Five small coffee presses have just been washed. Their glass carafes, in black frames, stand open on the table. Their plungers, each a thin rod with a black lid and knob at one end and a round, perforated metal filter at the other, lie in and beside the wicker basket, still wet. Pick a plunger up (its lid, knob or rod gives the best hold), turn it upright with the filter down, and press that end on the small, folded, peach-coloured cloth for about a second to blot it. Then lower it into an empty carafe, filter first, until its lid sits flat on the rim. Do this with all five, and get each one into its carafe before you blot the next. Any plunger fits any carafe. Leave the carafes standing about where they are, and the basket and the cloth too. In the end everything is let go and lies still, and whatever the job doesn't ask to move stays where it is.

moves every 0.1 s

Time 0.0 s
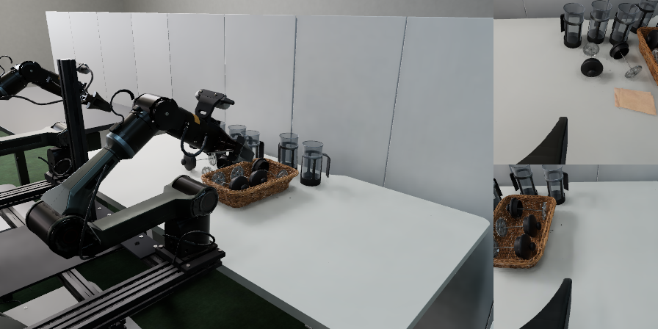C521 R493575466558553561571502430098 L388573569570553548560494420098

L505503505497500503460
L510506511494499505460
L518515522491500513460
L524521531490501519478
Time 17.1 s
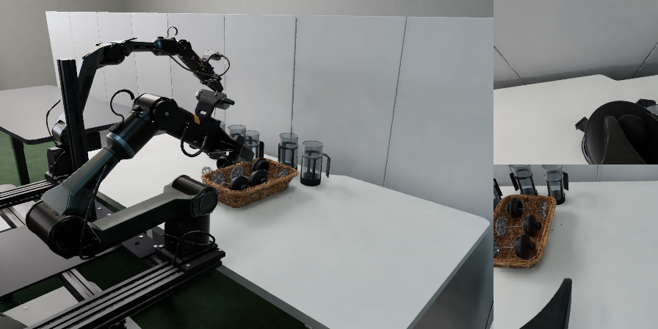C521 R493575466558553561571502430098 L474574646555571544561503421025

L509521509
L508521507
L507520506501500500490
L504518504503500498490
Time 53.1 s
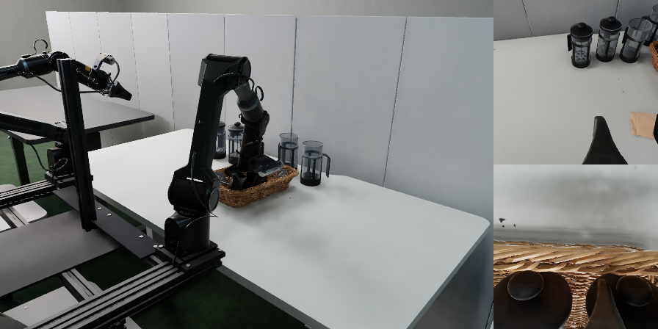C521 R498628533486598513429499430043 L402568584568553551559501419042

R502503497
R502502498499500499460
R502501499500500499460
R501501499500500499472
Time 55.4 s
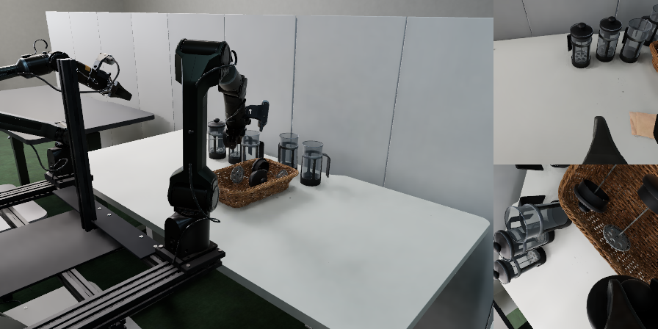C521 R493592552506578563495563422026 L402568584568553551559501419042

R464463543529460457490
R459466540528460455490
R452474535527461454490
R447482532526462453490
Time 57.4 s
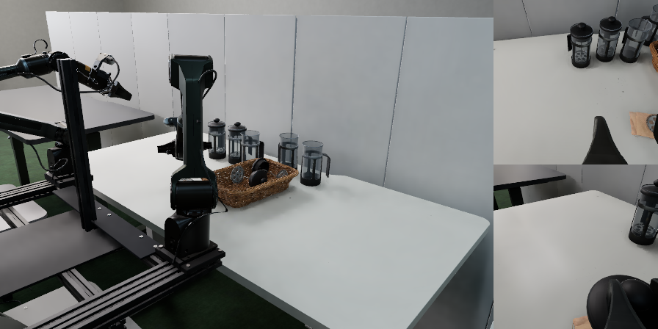C521 R450605566481530594598499520026 L402568584568553551559501419042

R496493502503499501490
R497494502
R499496502
R499497502
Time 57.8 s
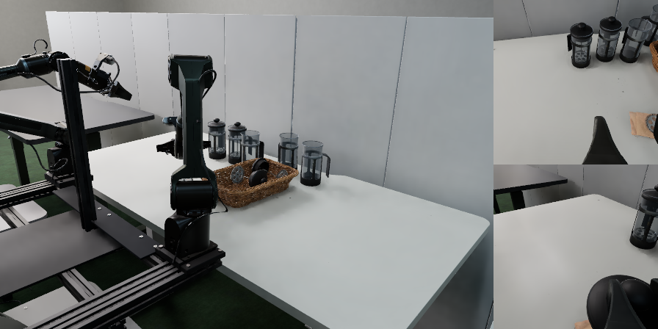C521 R449604566481528594598499520026 L402568584568553551559501419042

R499498502
R499498501
R499498501
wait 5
R500505499499500499490
R501511499
R501516499
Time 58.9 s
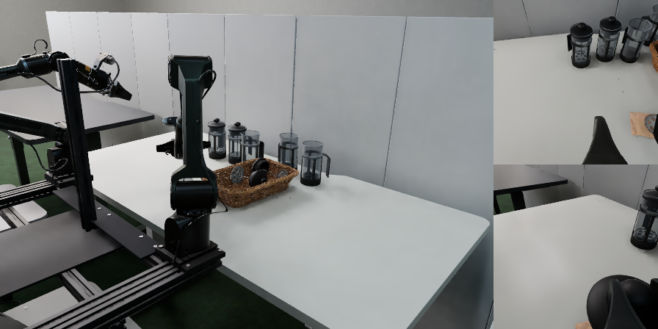C521 R448605567480528594598500520026 L402568584568553551559501419042

R501518500498500499490
R501517498
R502515497497500499490
R502514497496500499490
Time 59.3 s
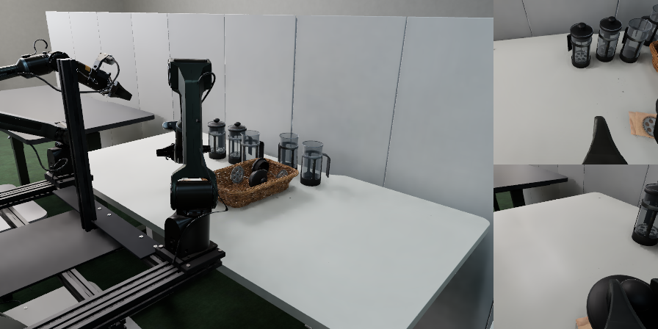C521 R448608567480527594598499521026 L402568584568553551559501419042

R503516496495500499490
R503516496495500499490
R503516496495500499490
R503515496495500499490
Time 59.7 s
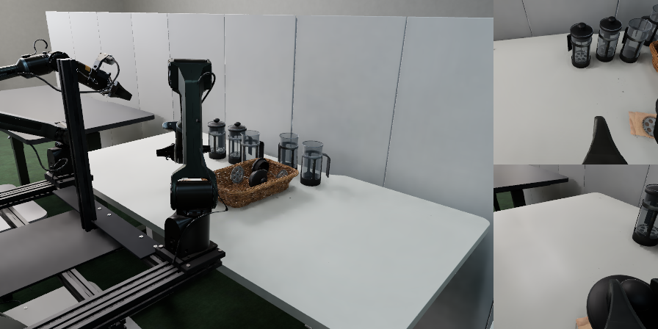C521 R448608567480527594598499521026 L402568584568553551559501419042

R503515496495501499490
R503516496495501499490
R503516496495501499490
R503515496495500499490
R503514496495500499490
R502513496496500499490
R501513496496500499490
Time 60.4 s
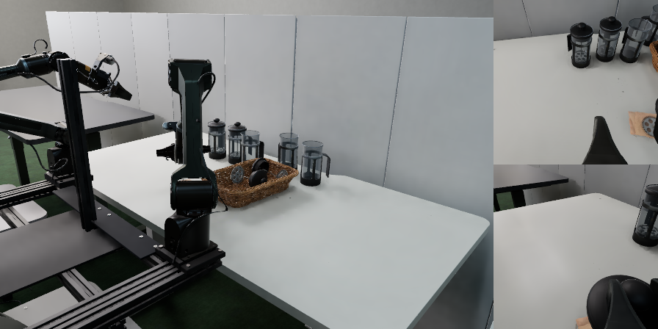C521 R448608567480527594598499521026 L402568584568553551559501419042

R501513496496500499490
R501512496496500499490
R501509497496500499490
R500505499498500499490
R500501500
R500497501499500499490
R501492500500501500490
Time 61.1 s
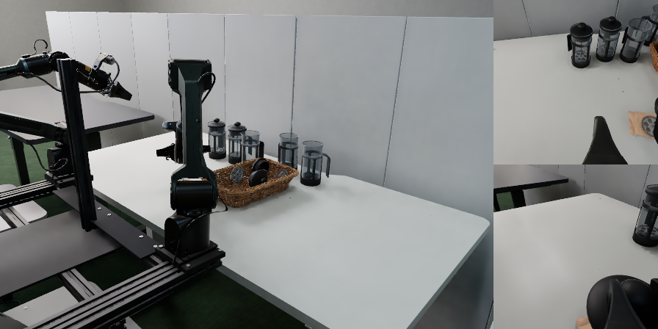C521 R448608567480527594598499521026 L402568584568553551559501419042

R502488498501501500490
R505479500
R508470503502502500490
R524458514504506500490
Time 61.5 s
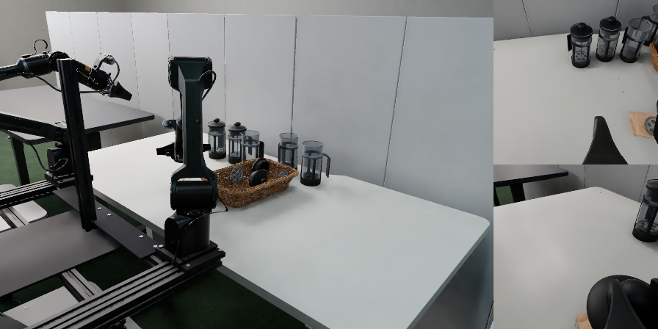C521 R449607567481532593598499520026 L402568584568553551559501419042

R539446525506510501490
R555436531507513501490
R564432532507515501490
R571434526506516500490
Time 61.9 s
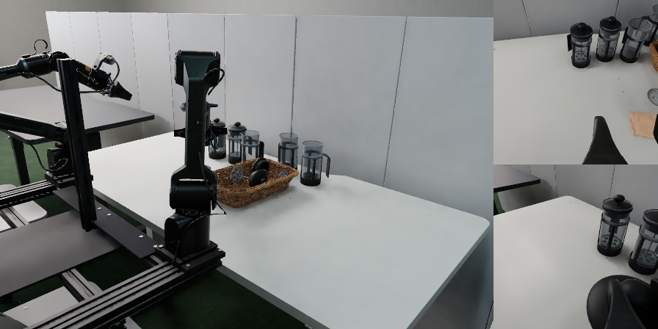C521 R466594576494531595600499507026 L402568584568553551559501419042

R574437520504516500490
R578441512502516500490
R580443506501516500490
R581447498500517500490
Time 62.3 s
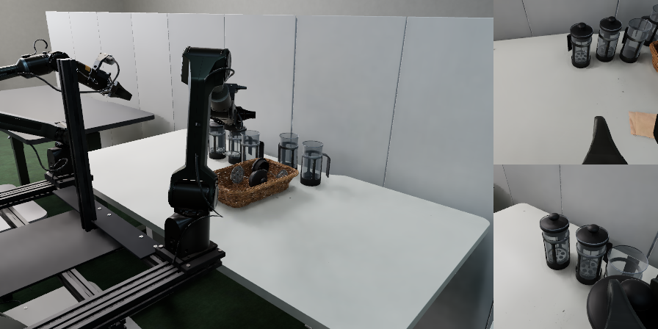C521 R492583580512536593599500488026 L402568584568553551559501419042

R580450493498517500490
R573456487498515500490
R567460484498514501490
R554465484499511500490
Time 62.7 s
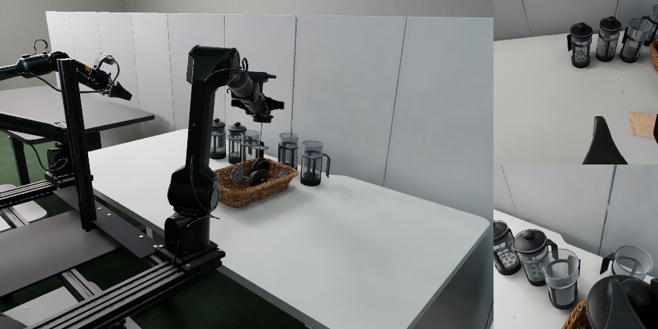C521 R517577576527545585596500470026 L402568584568553551559501419042

R542468485500509500490
R528470489502506499490
R517471493504504498490
R509471497505502497490
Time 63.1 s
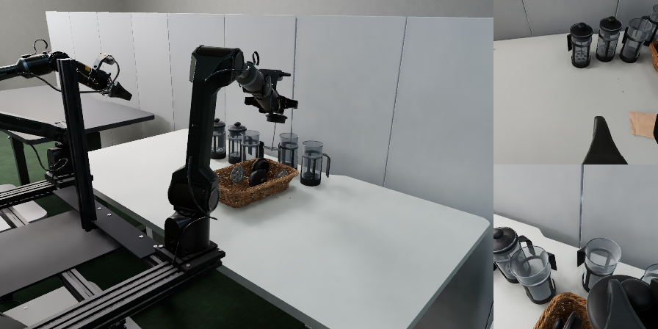C521 R525576572531550581593500464026 L402568584568553551559501419042

R505471499506501497490
R503470500507501497490
R502470501507500497490
R502470501507500497490
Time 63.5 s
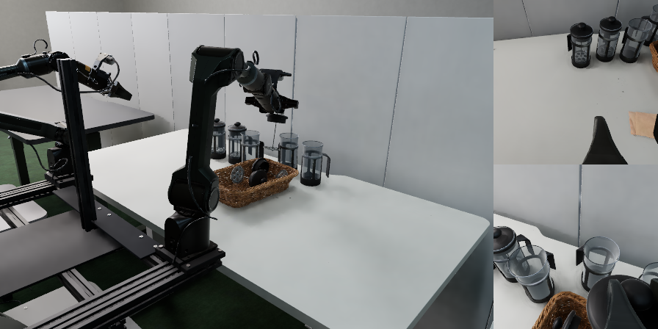C521 R526576572532551580593500463026 L402568584568553551559501419042

R502470501507500496490
R502475501506500497490
R501484501505501498490
R501492501503500499490
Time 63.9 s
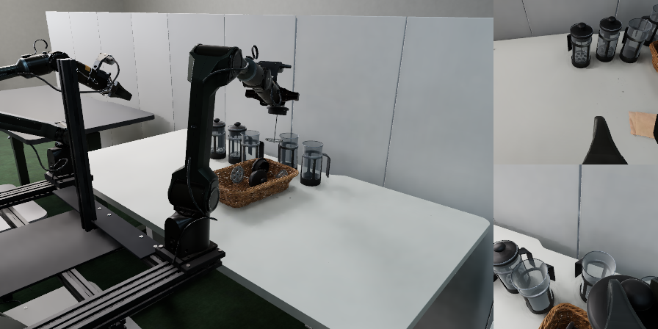C521 R526570572533546583593499463026 L402568584568553551559501419042

R501498501
R500501500
hold
hold
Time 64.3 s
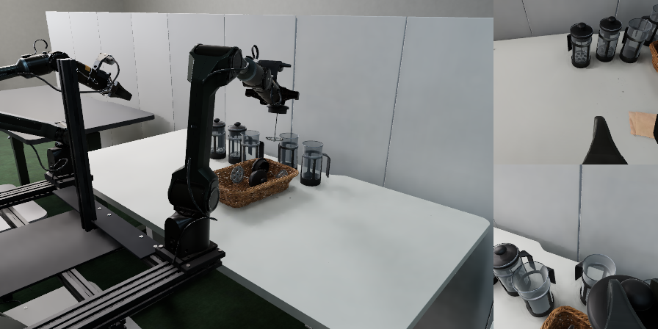C521 R526569573533545583593499464026 L402568584568553551559501419042

hold
R504500510
R509498520
R516497538
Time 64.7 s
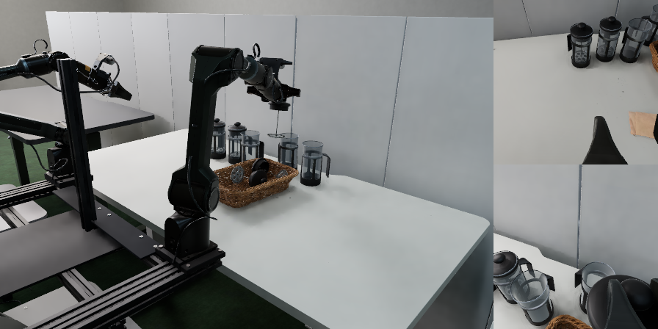C521 R528566577533543584593499464026 L402568584568553551559501419042

R521501550
R523507554498500501490
R522512552
R518515542498500500490
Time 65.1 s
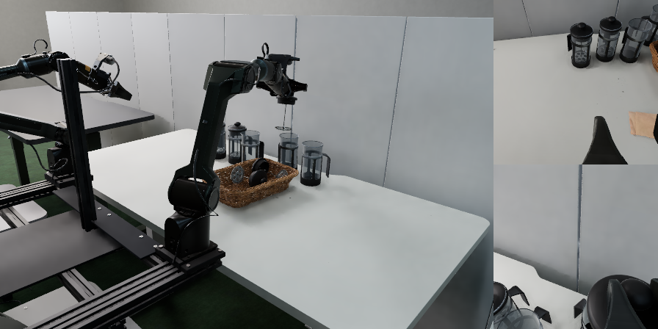C521 R535565593533542585593500464026 L402568584568553551559501419042

R514516534
R511518525
R509520520
R506522515
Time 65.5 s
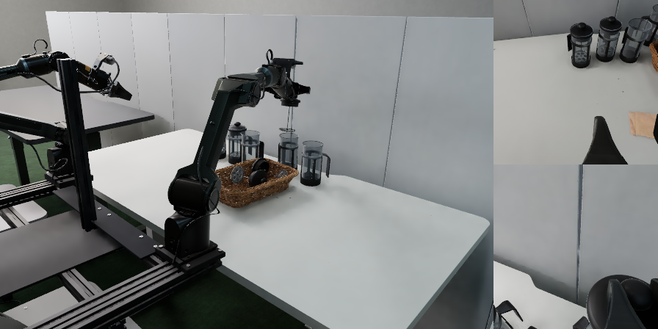C521 R540570604533542585593500464026 L402568584568553551559501419042

R505523512
R504523510
R504523509
R503522506499501500490
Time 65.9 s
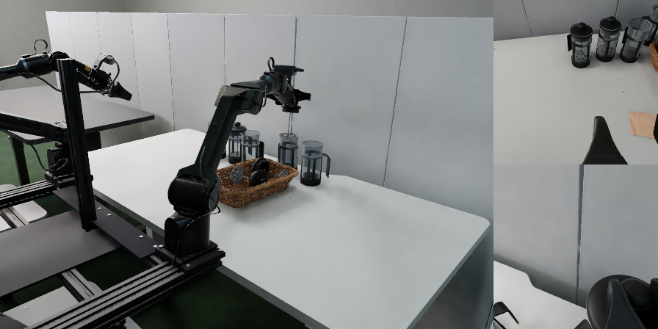C521 R541577607533543584593500464025 L402568584568553551559501419042

R502520503
R501518500502501499490
R500519498
R498520496504500498490
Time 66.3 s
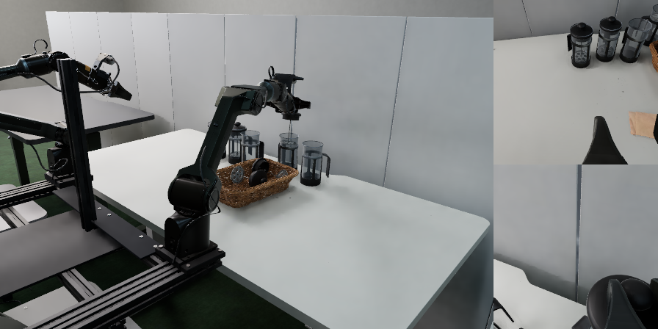C521 R541584607534542584593500463025 L402568584568553551559501419042

R498517495506500497490
R498516494508500496490
R498519493509500496490
R497524493509501496490
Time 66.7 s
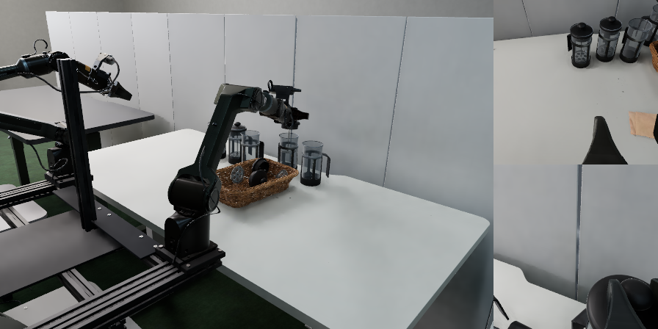C521 R540590605535535587593499463025 L402568584568553551559501419042

R497528493508501497490
R498527495505500497490
R499528498
R499526499
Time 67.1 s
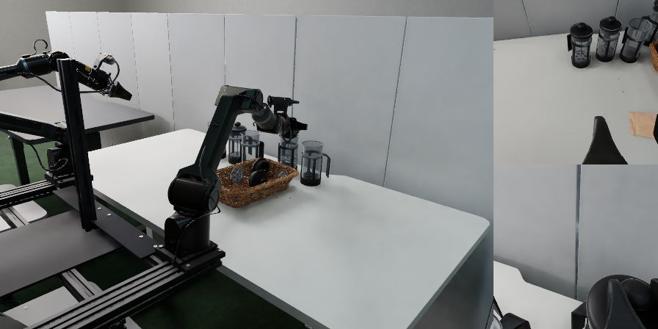C521 R540597604537527589592499462025 L402568584568553551559501419042

R499522500
R499515500
R499510500
R499508500
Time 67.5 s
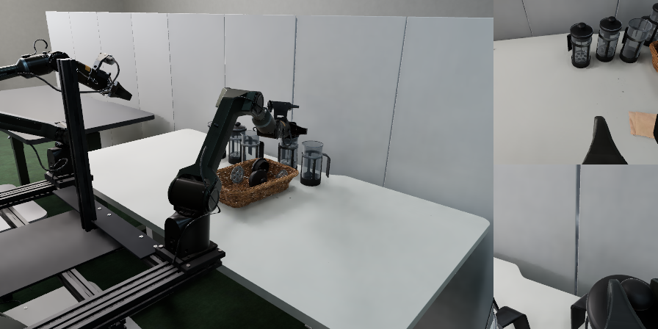C521 R540601603537527589592499462025 L402568584568553551559501419042

R499508500
R499508499
R499508499
R499507500
R499505500
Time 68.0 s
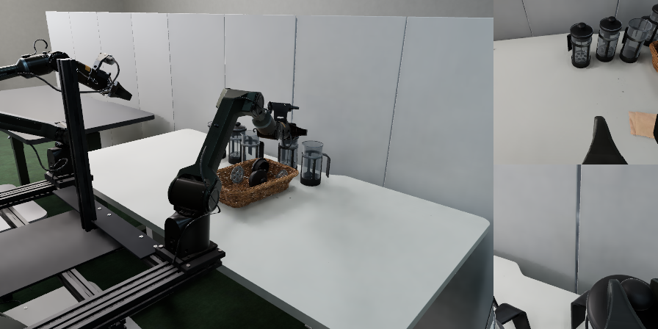C521 R540602603537527589593499462025 L402568584568553551559501419042

R499503500
hold
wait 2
R500500499500501500517
R500500500500500500517
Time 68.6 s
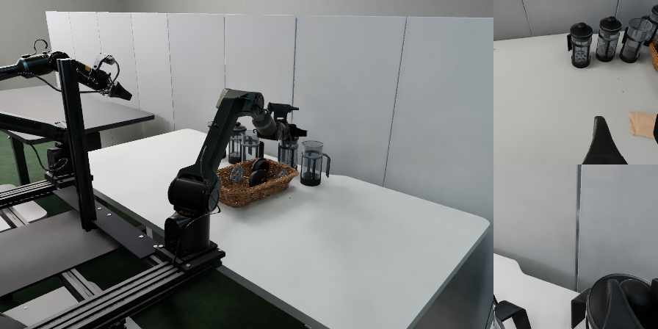C521 R540603603537527589593499462034 L402568584568553551559501419042

R500499500500500500514
R501500500
R500500500
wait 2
R499490494
